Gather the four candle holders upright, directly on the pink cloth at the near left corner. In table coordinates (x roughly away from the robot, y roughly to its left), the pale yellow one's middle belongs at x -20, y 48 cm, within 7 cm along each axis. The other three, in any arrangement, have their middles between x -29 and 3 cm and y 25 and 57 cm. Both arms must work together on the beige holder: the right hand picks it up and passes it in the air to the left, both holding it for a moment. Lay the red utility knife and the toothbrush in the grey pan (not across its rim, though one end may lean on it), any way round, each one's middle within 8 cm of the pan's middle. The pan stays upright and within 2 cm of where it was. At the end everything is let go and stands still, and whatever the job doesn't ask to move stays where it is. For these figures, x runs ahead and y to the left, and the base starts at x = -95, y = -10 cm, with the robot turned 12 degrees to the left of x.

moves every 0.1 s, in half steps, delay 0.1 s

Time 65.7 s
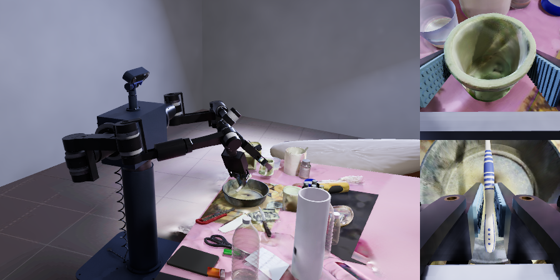C520 R538701648525587543587500450012 L576706710567570524534500406072 E500530

R500522500 L500510500
R500522500 L500508500
R499528498 L500508500
R499524498 L500506500
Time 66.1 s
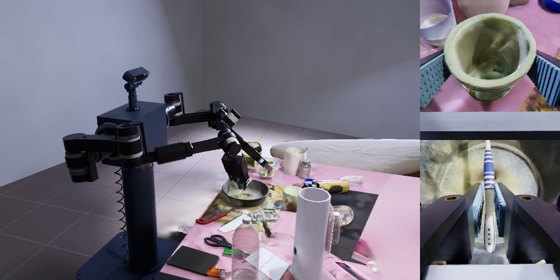C520 R538706648525587543587500450012 L576708710567570524534500406072 E500530

R500522500 L500506500
R500526500 L499506498
R500524500 L499506498
R500522500 L500506500
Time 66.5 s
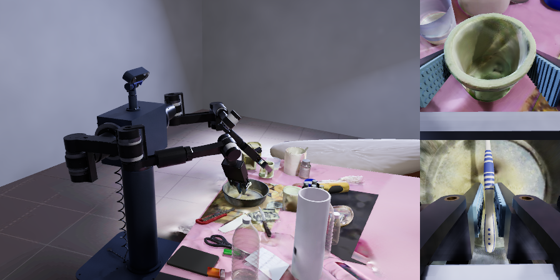C520 R538711648525587543587500450012 L576709710567570524534500406072 E500530

R500522500 L500506500
R500518500 L500504500
R500512500 L500504500
R500506500498500501515 L500502500500500500514
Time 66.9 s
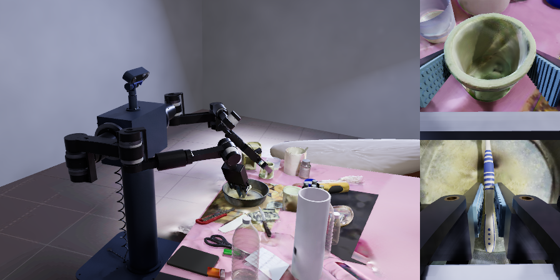C520 R538715648525587543587500450012 L576710710567570524534500406072 E500530

R499502498498500501515 L500500500500500500513
R500500500500500500511 L500500500500500500511
L500500500500500500505
hold
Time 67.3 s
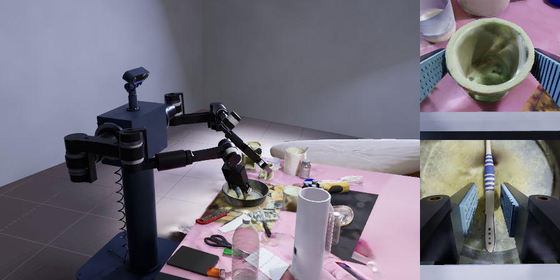C520 R538715648525587543587500450025 L576710710567571524534501406083 E500530

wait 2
R500484500 L490488495
R498468501 L477476492
R500460500 L470470490
R500458500 L468466489
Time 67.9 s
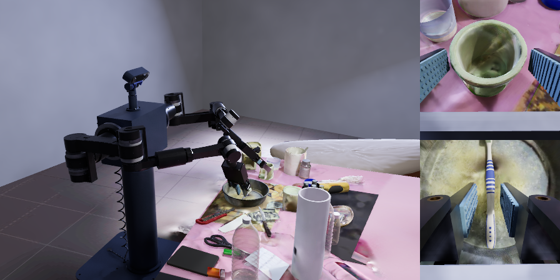C520 R538710648525587543587500450025 L572706709567570524534500406083 E500530

R497456499500500500509 L467464487
R493454498500500500509 L469464486
R486456497499500498525 L479460474
R481458495499500498520 L487456462
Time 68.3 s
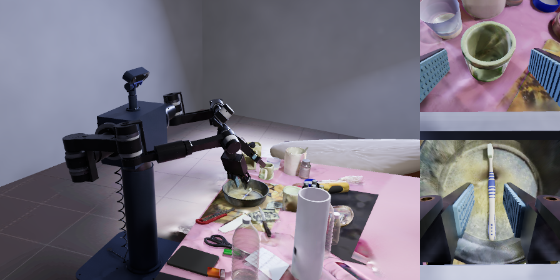C520 R536701648525587543587499450038 L566698705567571524533500406083 E500530

R482468492500500500531 L495468465
R480478493500500500521 L501478474
R488488496500500500514 L501488487
R499496498 L500498496
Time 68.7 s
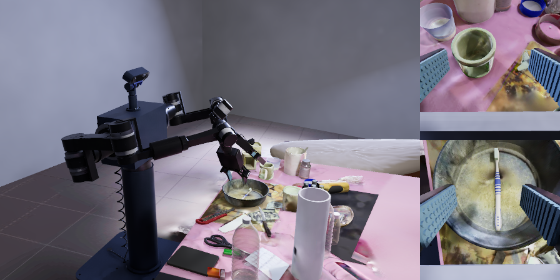C520 R532696647525587543587499450069 L566693699567570523533500406083 E500530

hold
hold
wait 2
R494500491500502500500
R482498466497508503500
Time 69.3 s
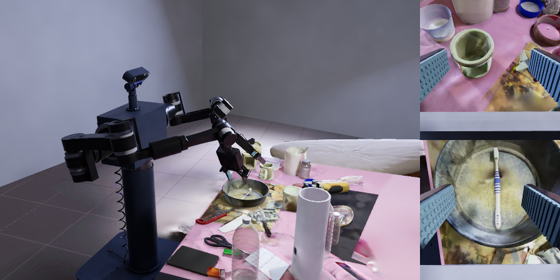C520 R532696646525587543587500450069 L566693699567570523533500406083 E500530

R464498435495516509500
R449496413491524510500
R436496398488528509500
R429496395490530508500
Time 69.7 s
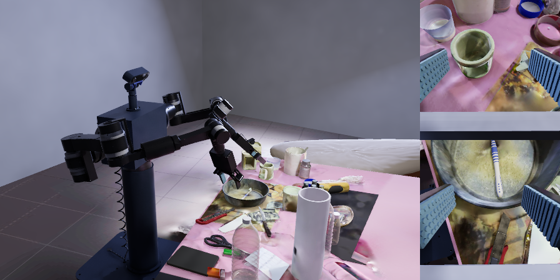C520 R521695629525591533577502436069 L566693699567570523533500406083 E500530

R429498401490530506500
R435498412491528504500
R443500436493522503500
R465502460496514501500
